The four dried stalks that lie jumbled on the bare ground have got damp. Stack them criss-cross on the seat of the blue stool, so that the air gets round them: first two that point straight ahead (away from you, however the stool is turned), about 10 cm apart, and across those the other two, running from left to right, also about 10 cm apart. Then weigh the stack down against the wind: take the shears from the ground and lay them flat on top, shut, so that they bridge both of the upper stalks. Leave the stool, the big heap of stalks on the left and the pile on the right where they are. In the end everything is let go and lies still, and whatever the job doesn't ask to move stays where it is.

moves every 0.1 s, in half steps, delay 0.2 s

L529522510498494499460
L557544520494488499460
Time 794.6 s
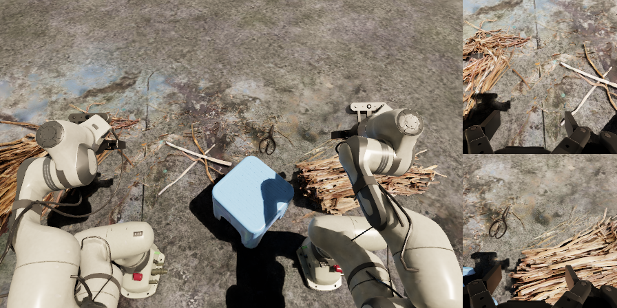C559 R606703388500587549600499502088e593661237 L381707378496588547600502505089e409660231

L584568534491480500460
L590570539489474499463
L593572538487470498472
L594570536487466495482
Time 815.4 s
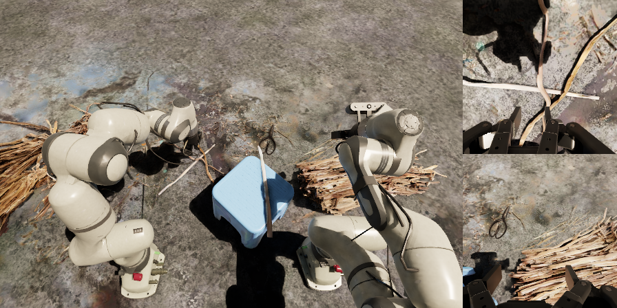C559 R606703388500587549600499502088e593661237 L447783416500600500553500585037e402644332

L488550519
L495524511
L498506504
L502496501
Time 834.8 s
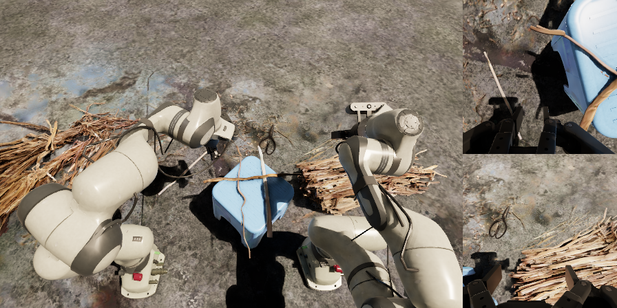C559 R606703388500587549600499502088e593661237 L468733384500600500553500415032e413634283

L409578528503480499500
L419590522503480499500
L424596517502480501500
L436602512500482500500
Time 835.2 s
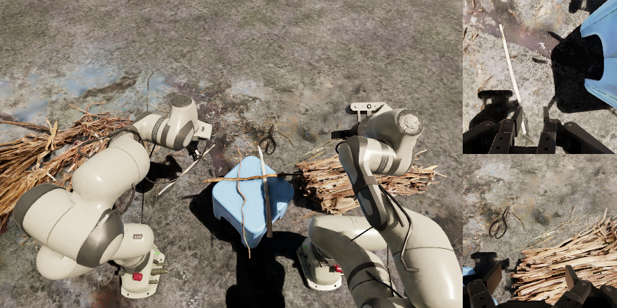C559 R606703388500587549600499502088e593661237 L449751389500600500566500425032e412634288

L441606510502484501500
L445610506502486501500
L449612503502486501500
L458598503500490500500
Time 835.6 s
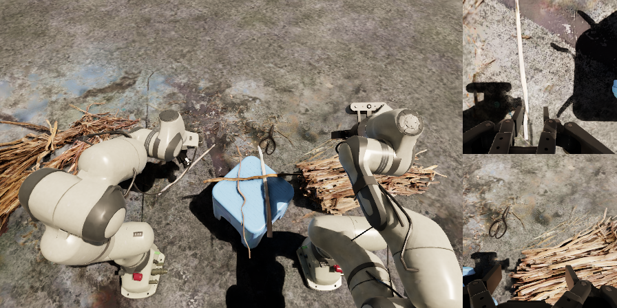C559 R606703388500587549600499502088e593661237 L436773390499600500574500433032e409634302

L464584504502494501500
L473558504
L479544503
L488520501
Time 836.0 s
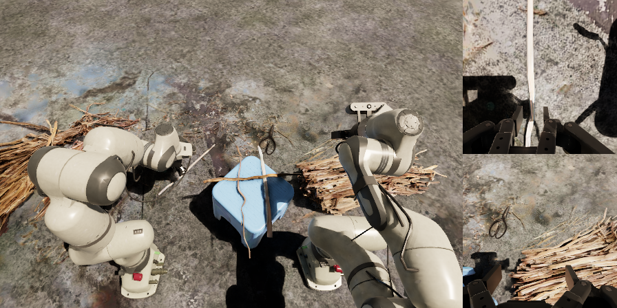C559 R606703388500587549600499502088e593661237 L429790390499600500577501436032e405637315

L496504503
L501496503
hold
hold
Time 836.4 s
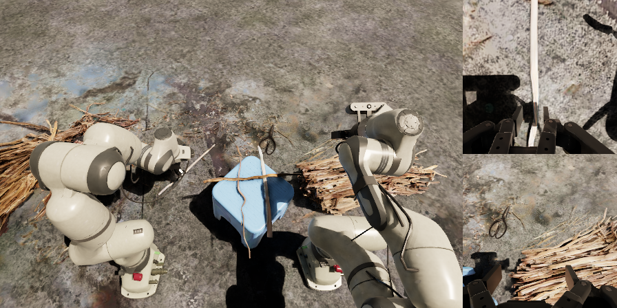C559 R606703388500587549600499502088e593661237 L428791390499600500577501436032e403638320

hold
L504520506
L510540512
L510550512
L503542508
L496522503
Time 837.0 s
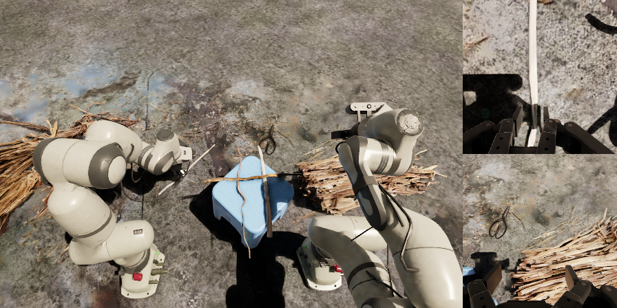C559 R606703388500587549600499502088e593661237 L430799391499600500577500436032e402641326

L501516503
L504510502501500498468
L501506503501500498468
L499502502501500498472
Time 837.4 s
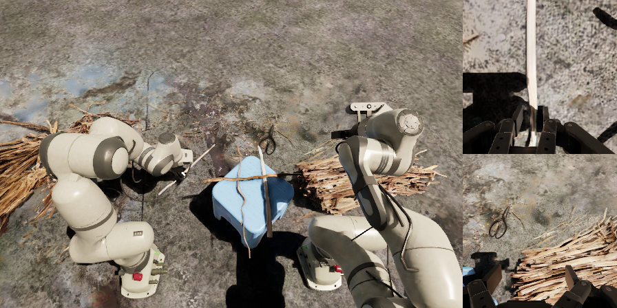C559 R606703388500587549600499502088e593661237 L430802391499600500577501436024e402643331

L499500502500500500481
L499500502500500500490
L500502500500500500490
L500502500500500500490
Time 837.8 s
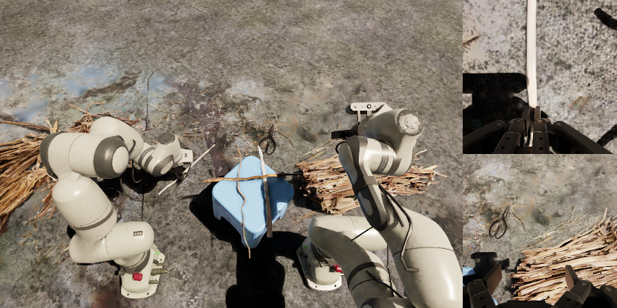C559 R606703388500587549600499502088e593661237 L430802392499600500577501436011e402642328

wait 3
L500480500
L500458500
L499416497
L500392491
L511376483
L519374476
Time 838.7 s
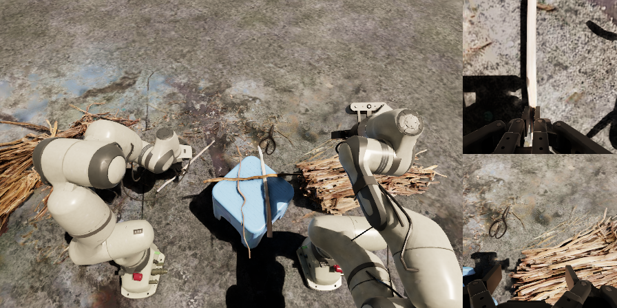C559 R606703388500587549600499502088e593661237 L430784392499600501577501437011e406637312

L527374473
L527374473
L530376472496502498490
L528376472496504498490
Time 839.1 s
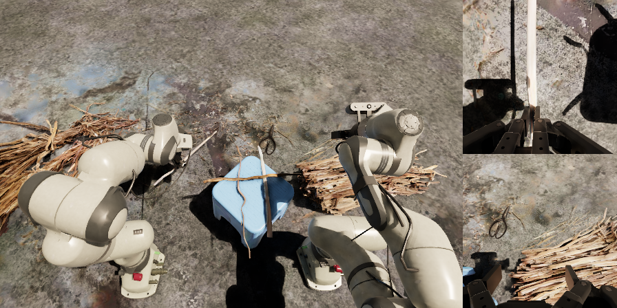C559 R606703388500587549600499502088e593661237 L435761388499600501577502436011e412634288

L535380466498512499490
L542384461500520500490
L560400448498526499490
L568410440498530499490
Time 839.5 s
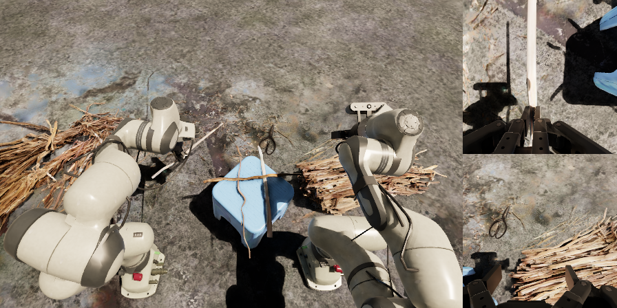C559 R606703388500587549600499502088e593661237 L443735382499600501571501430011e412637270

L582434432498534499490
L590448425498536499490
L597474419498536499490
L599488420500536500490
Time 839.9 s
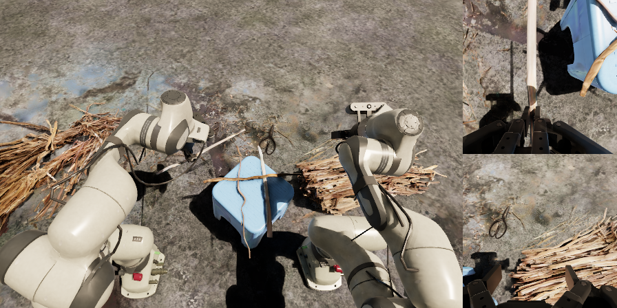C559 R606703388500587549600499502088e593661237 L462719366500600501548501412011e409640260

L599504420500534500490
L600510418500534500490
L601514421498530499490
L600514423497528501490
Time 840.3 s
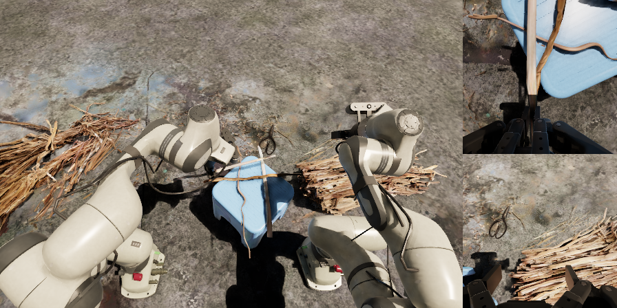C559 R606703388500587549600499502088e593661237 L481719351500600501525501403011e406640258

L588512433497520501490
L579510441500514500490
L556508457500506500490
L545508465
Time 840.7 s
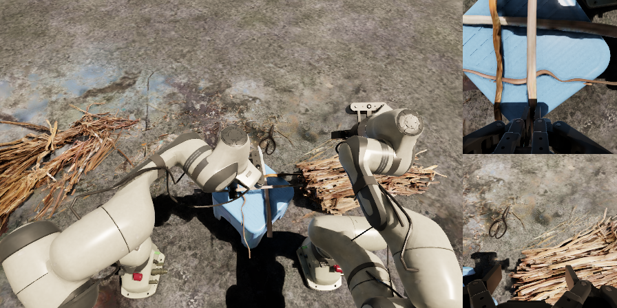C559 R606703388500587549600499502088e593661237 L501721335500600501509501400011e407639262

L522504484
L506502496
L496502503
hold
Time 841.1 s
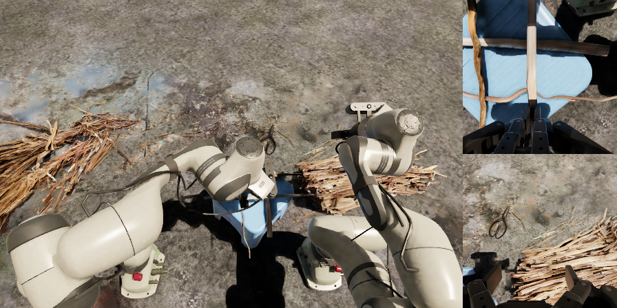C559 R606703388500587549600499502088e593661237 L506722332500600500509500400011e408638263

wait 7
L496520498500502491490
L495540497501502480490
L494550499501500480490
L497542496502500487490
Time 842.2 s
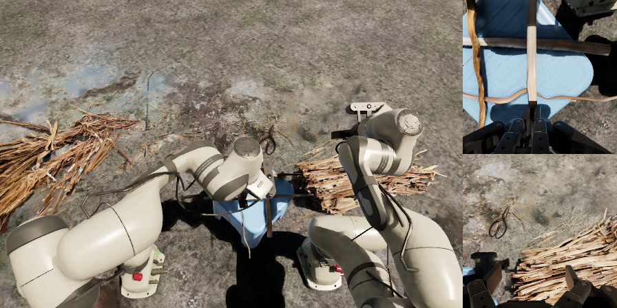C559 R606703388500587549600499502088e593661237 L505726332505600500508500400011e407639261

L505528498
L504524500
L503520499
L504514500
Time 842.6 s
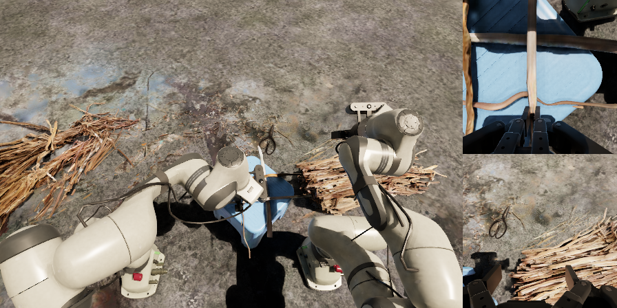C559 R606703388500587549600499502088e593661237 L504733332510599501508501400011e405640259

L503508499498500499520
L504504497498500499520
L503502499498500499519
L503500499500500500510
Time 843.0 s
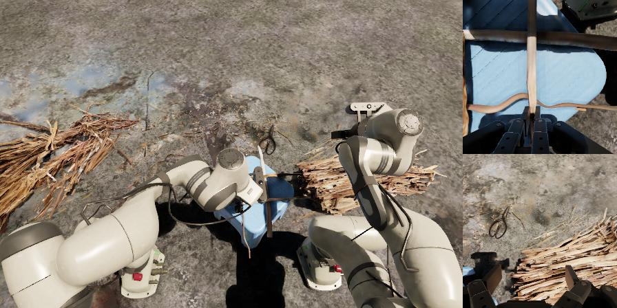C559 R606703388500587549600499502088e593661237 L504735332511599501508500400020e405640259

hold
hold
hold
hold
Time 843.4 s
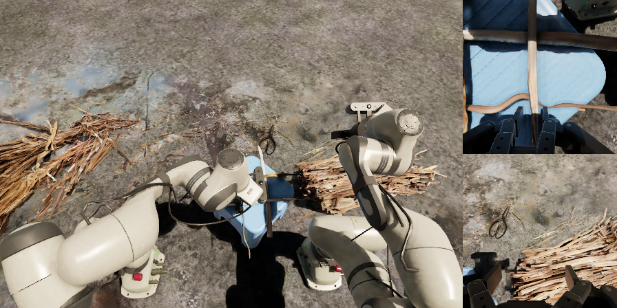C559 R606703388500587549600499502088e593661237 L504735332511599501508500400031e405640259

hold
hold
R480530517496502500460 L500476500
R460558534493504501460 L500452500
R441586555487506500460 L484414514498500499540
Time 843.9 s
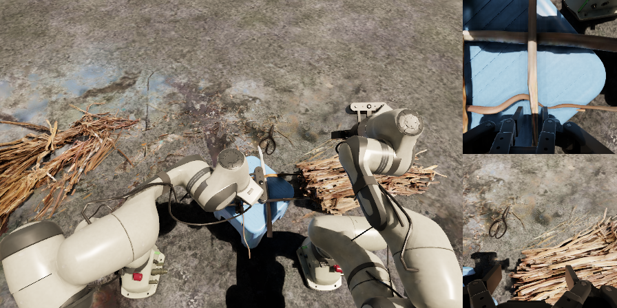C559 R604707390500588548600499501080e593656242 L505732332511599501508500400031e404640259

R439590559484508501460 L469398525500500500540
R436590560481510502463 L436432560499510493540
R436588560481510502473 L416476581499518488540
R436590560479510503482 L401508598498522481537
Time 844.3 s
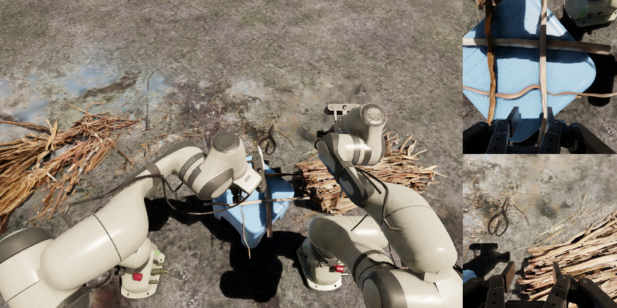C559 R592725400502593537600499496047e592645258 L499715338513599501505501400052e401640258

R436590560476512503492 L411504592500524478528
R436590560476512503500 L413498588499528475519
R438588560476512503500 L410502589497530474510
R438588560476512503500 L411502592493530474500
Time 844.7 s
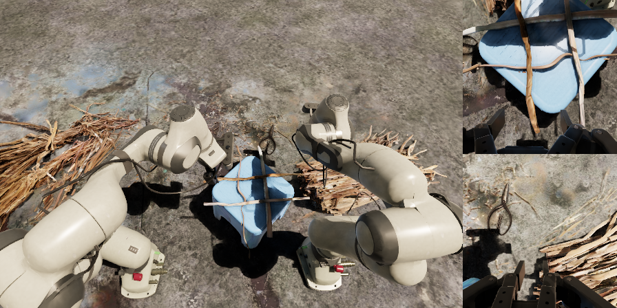C559 R579745411503598520599500488029e590635289 L479717359527596497488501401088e397639262

R440588561476512503500 L415502592492530476500
R440590561479510503500 L415496592491530478500
R440590561480510503500 L414494593491528478500
R438590560482510504500 L423496582493522483500
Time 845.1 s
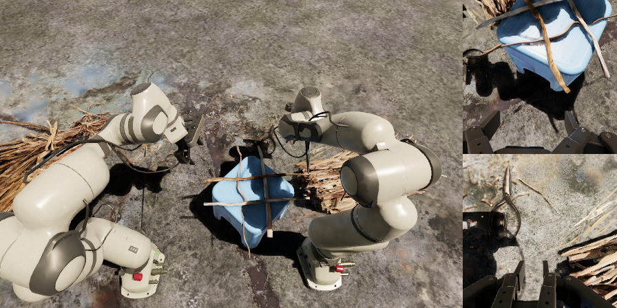C559 R564767424500600501598500478029e588639325 L457718382543589484465500407089e396635278

R438588560482508504500 L433496574494516486500
R446578553487504503500 L454494551496512491500
R453566548493502501500 L462492539496508494500
R467546535 L484494519
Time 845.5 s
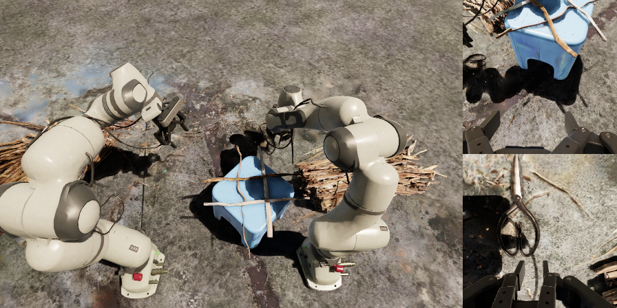C559 R552786435497599490597501474029e586650347 L443718396548584476455500411089e397633294

R475536528 L496494503
R491518513 L503496495
R499504506 L502496496
R502496501 L501496498
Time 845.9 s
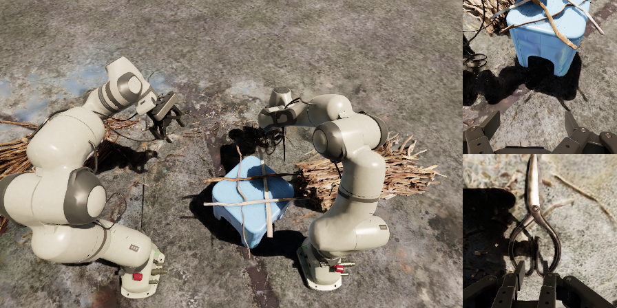C559 R547792440497599490596500473029e584656355 L442718398548584475454499411089e398633298

L501496498
L501496498
hold
hold
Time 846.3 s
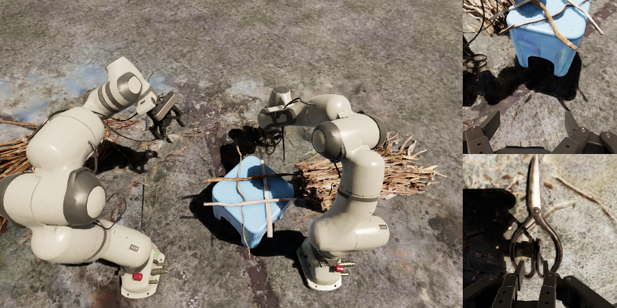C559 R547792440497599490596500473029e584657356 L442717398548584475454500411089e398633298

hold
R503520508
R504540518
R501548516
R498540508
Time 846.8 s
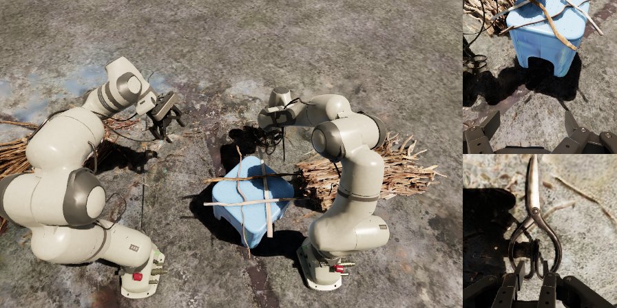C559 R548795441497599490596500473029e584658357 L442717398548584475454500411089e398633297

R496522503
R498516504
R501512503500502500471
R501506503500502500471
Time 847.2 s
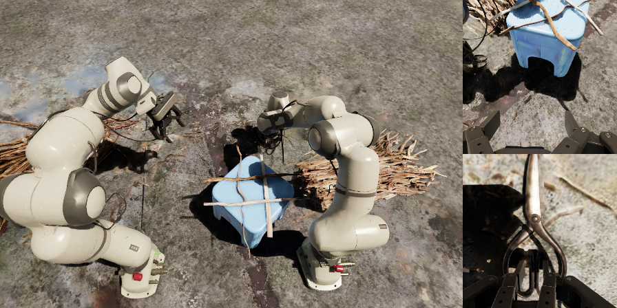C559 R548801442497599490596500473029e583662361 L442717397548584475454500411089e398633297

R498500504500500500474
R499500502500500500484
R499500502500500500486
R499500502500500500486
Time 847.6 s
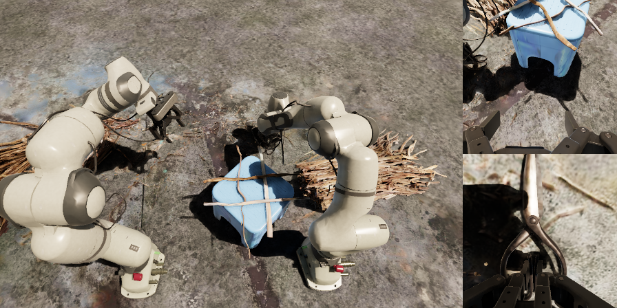C559 R548802442497599489596500473013e583662361 L442717397548584475454500411089e398633297

R499500502500500500486
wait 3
R499480502
R499460502
R499418497
R498392490
R497376479499498502490
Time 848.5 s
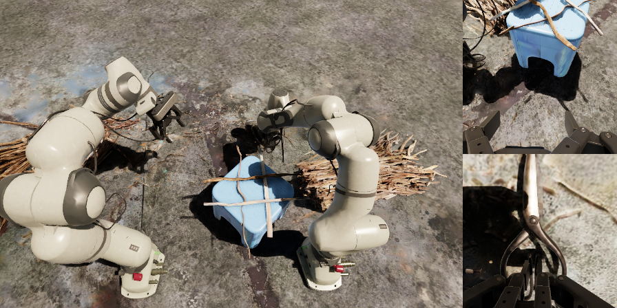C559 R547791443498599490596499473013e583657356 L442717397548584475454500411089e398633297

R495376470499496502490
R491378464499494502490
R490378461499494502490
R492378458499492502490
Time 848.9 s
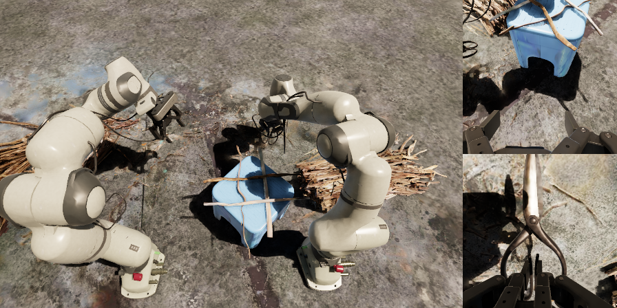C559 R546765438498599490597500476013e584646343 L442717397548584475454500411089e398633297

R494380459500492500490
R489382452498492499490
R485386445497490501490
R480398429499490502490
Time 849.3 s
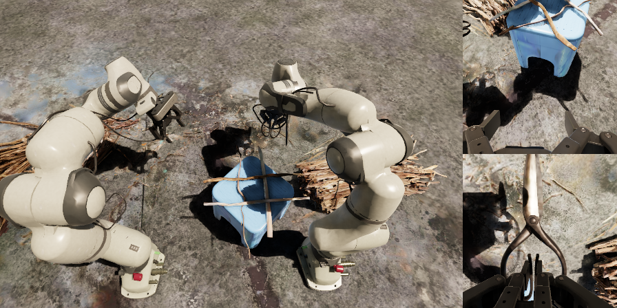C559 R544742430498599490598500481013e585639329 L442717397548584475454500411089e398633297

R479406418500490500490
R474428397500490500490
R470440391500490500490
R470462382499492502490
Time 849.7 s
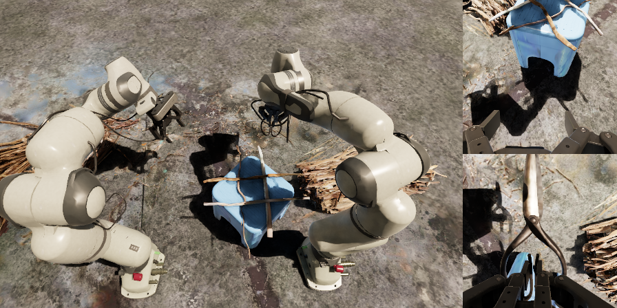C559 R538720411499599489599500489013e586634309 L442717397548584475454500411089e398633297

R468474378500492500490
R469490376500492500490
R469498376500492500490
R467502375499492502490
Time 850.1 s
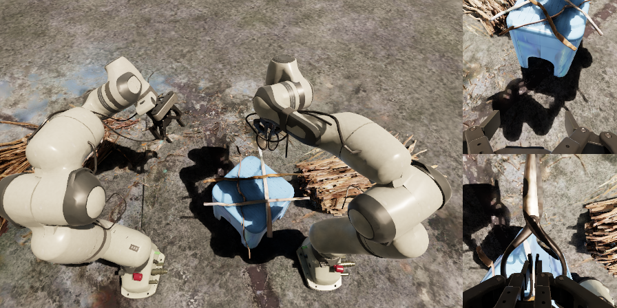C559 R532715389500599489600500495013e588634291 L442717397548584475454500411089e398633297

R468500378502492501490
R467502375502494501490
R469502376500494500490
R473502394
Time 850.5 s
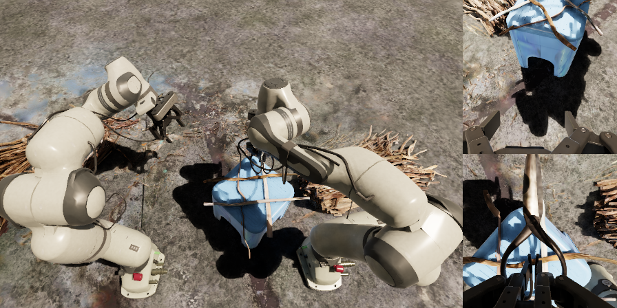C559 R523715359500599489600500502013e594638271 L442717397548584475454500411089e398633297

R476502411500498500490
R483502435
R489502447
R495500475
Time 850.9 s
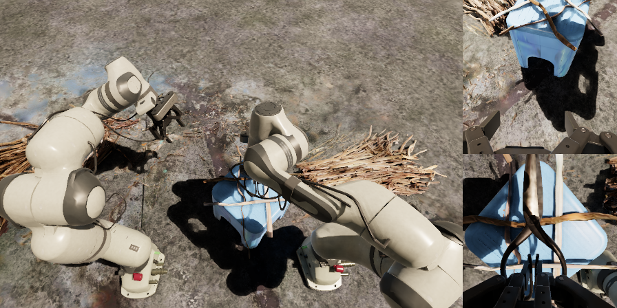C559 R519715342501599489600500505013e598642262 L442717397548584475454500411089e398633297

R499502493
R503504504
R501502503
hold
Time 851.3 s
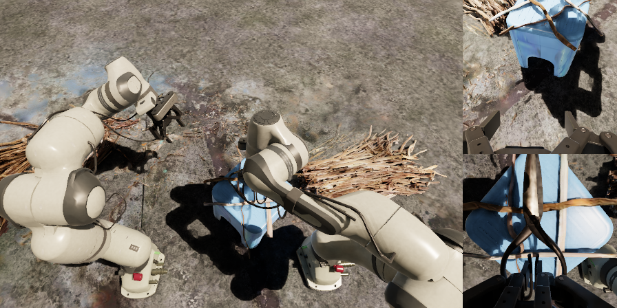C559 R518716339500599489600500504013e599644259 L442717397548584475454500411089e398633297

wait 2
R499526502
R499552502504500500490
R501566503
R500556500
R499536497
R499530497
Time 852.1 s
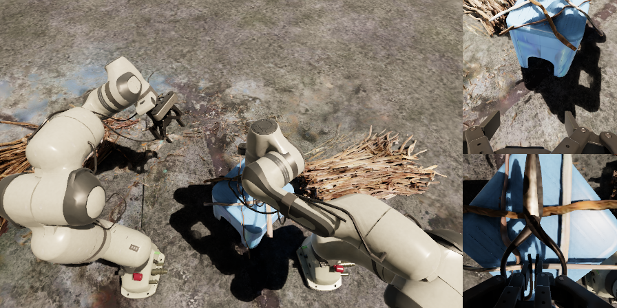C559 R518727340501600491600500504013e599644259 L442717397548584475454500411089e398633297

R499522497
R500518500
R500508500502500501514
R498504499500500500514
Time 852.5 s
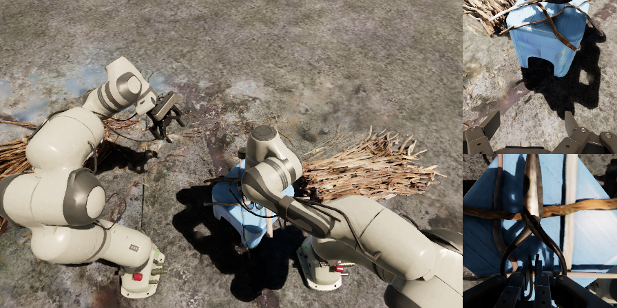C559 R518731340500600491600500504013e599644259 L442717397548584475454500411089e398633297

R499500497500500500514
R502502496500500500507
R502504496
R502504496
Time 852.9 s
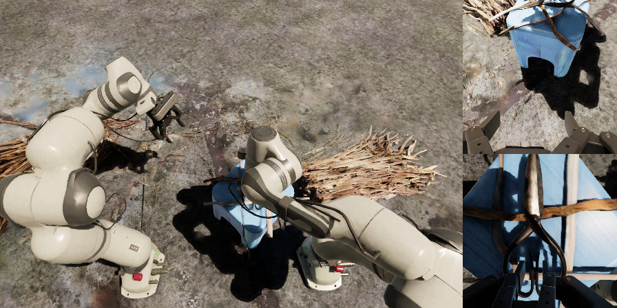C559 R518731340500600491600500504027e599644259 L442717397548584475454500411089e398633297

hold
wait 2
R500484500
R500466500
R503434499500500500540
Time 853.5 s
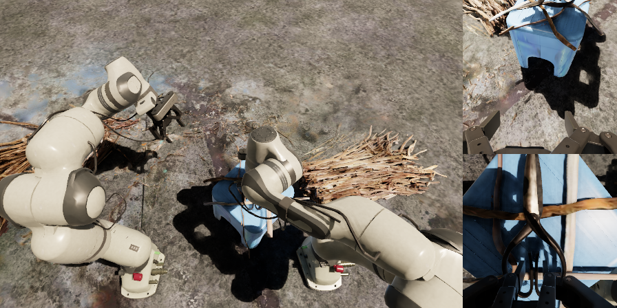C559 R518731340500600492600500504028e599644258 L442717397548584475454500411089e398633297

R507418499501500498540
R530402499505500498540
R549400500508500497540
R562416498510500498539
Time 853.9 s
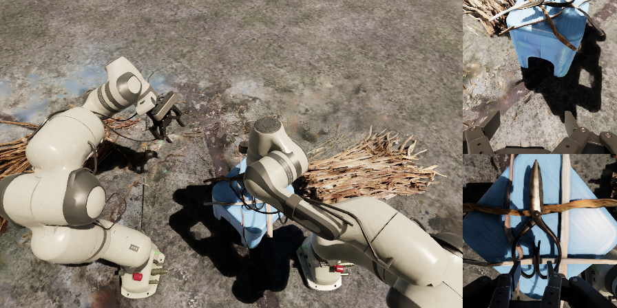C559 R519715339499600493600501504049e602646255 L442717397548584475454500411089e398633297

R559436499507500499530
R547460501505500498521
R538464501503500499512
R518482500
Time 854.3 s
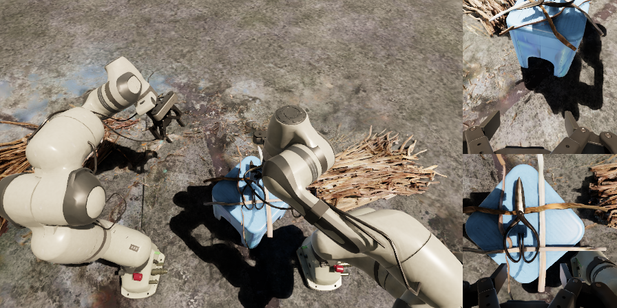C559 R531700339499600500600501504084e606651249 L442717397548584475454500411089e398633297

R508494502
R503502504
R500500504
R500500504
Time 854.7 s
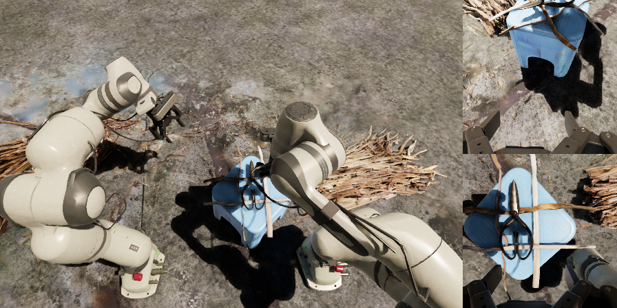C559 R533698339499600500600501504088e607652248 L442717397548584475454500411089e398633297

hold
hold
hold
hold
hold
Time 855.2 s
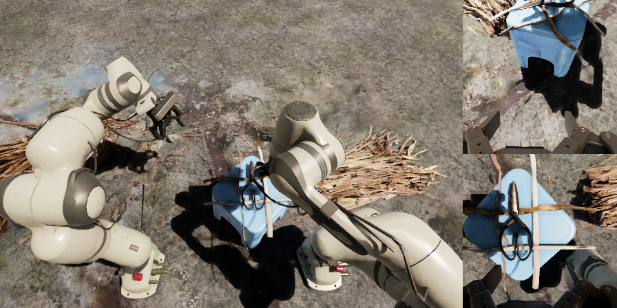C559 R533698339500600500600500504088e607652248 L442717397548584475454500411089e398633297

hold
hold
hold
hold
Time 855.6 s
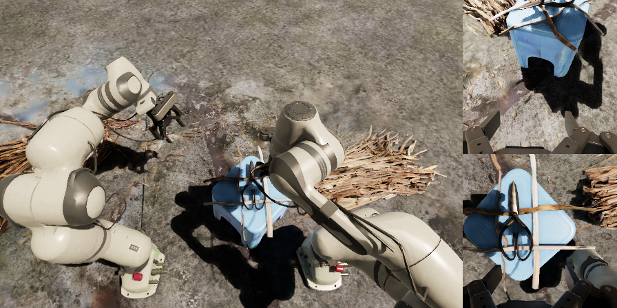C559 R533698339500600500600500504088e606652248 L442717397548584475454500411089e398633297

hold
hold
hold
hold
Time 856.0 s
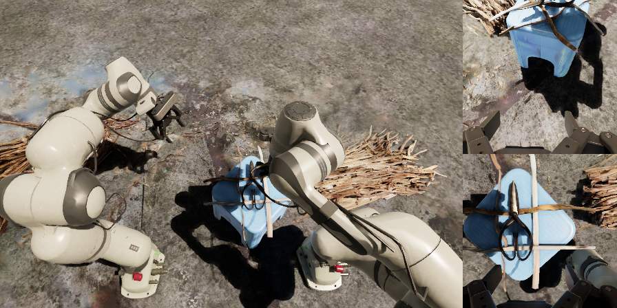C559 R533698339500600500600500504088e606652248 L442717397548584475454500411089e398633297

hold
hold
hold
hold
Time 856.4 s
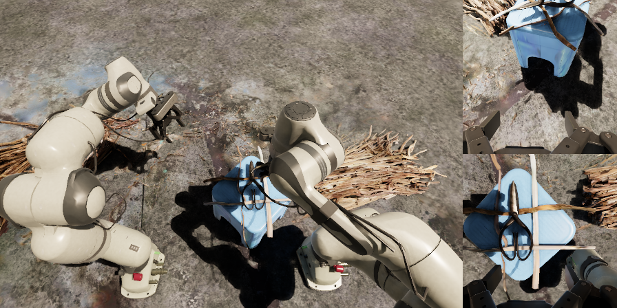C559 R533698339500600500600500504088e606652248 L442717397548584475454500411089e398633297

done
